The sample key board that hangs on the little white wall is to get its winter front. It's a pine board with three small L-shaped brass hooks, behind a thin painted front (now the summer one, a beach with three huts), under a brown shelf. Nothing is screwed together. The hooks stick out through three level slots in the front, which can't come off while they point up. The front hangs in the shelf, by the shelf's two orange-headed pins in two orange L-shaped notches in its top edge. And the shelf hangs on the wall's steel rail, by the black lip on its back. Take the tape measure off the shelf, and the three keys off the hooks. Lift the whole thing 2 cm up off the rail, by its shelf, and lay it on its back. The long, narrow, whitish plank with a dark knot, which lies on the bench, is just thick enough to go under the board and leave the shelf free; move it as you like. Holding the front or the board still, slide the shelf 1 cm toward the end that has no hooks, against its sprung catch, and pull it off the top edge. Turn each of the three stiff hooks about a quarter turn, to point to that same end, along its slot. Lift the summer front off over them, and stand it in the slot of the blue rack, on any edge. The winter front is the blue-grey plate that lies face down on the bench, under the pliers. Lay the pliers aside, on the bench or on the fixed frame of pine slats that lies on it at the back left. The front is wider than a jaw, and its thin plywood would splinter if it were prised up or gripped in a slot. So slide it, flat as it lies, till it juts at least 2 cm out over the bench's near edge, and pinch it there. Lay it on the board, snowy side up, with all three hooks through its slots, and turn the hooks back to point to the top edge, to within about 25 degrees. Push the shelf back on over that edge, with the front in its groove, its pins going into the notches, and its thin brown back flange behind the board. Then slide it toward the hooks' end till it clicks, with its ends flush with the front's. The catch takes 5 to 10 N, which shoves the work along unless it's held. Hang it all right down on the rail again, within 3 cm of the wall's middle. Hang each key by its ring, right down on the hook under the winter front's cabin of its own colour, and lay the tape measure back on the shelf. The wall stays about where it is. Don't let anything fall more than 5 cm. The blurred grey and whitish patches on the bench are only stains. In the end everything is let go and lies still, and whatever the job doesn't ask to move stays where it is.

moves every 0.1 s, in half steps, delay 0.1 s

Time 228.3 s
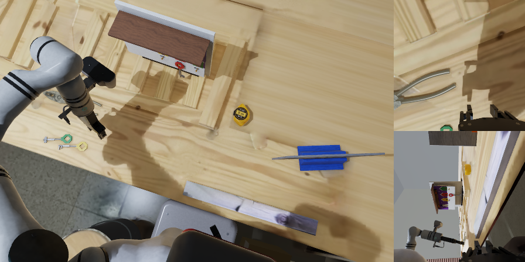C577 R510692224453505588503600496017e557637141 L421692291489597476579494439041e401605268

L468504480489512516500
L470504479489512516500
L486502488494506509500
L488502490493504507500
L484502491494506509500
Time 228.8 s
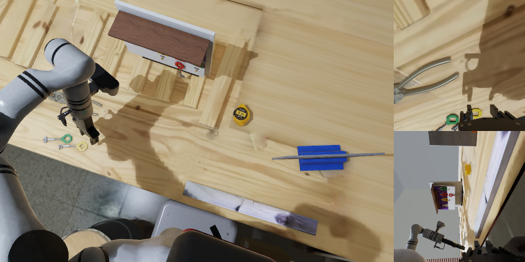C577 R510692224453505588503600496017e557637141 L415692287476592470575498434041e404606271

L484502491494506509500
L488502492495504507500
L488502492495504507500
L490502492495504505500
L490502492495504505500
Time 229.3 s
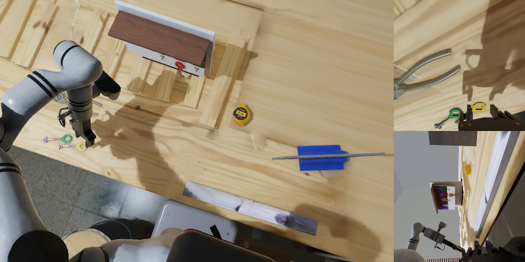C577 R510692224453505588503600496017e557637141 L411693285469589467572499431041e407607272

L490500492497504505500
L495500495
hold
hold
hold
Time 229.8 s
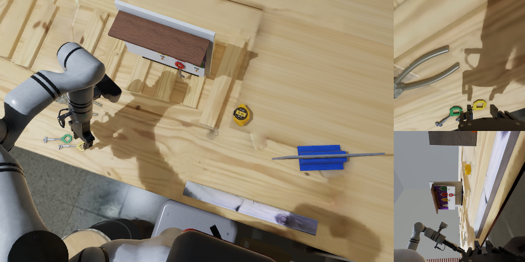C577 R510692224453505588503600496017e557637141 L410693284466588466571500429041e407607272

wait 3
L497504496
L497508494
L499508494
L499510494500502500500
L499510494
L499510494
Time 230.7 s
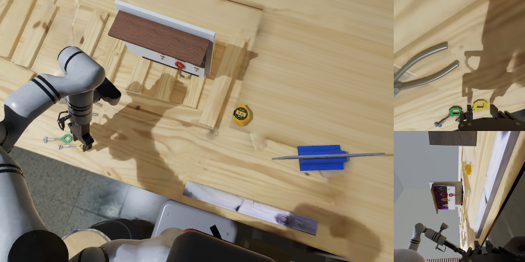C577 R510692224453505588503600496017e557637141 L409694283466588466570500429041e406608271

L499510494
L499510492
L499508494
L499506496
L500506498
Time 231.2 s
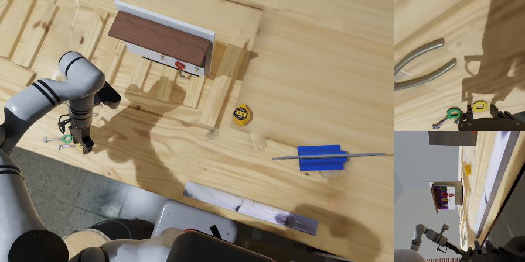C577 R510692224453505588503600496017e557637141 L409696281465588466570500429041e406609270

L500506500
L500506500
L500506498
L498506498
L500500500
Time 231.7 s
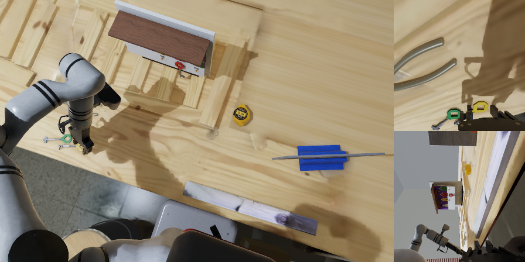C577 R510692224453505588503600496017e557637141 L408697281465587466570500429041e405610270

hold
L500498500
hold
L502500502500500500474
L502500502500500500474
L502500500500500500483
L502500500500500500488
L500500500500500500488
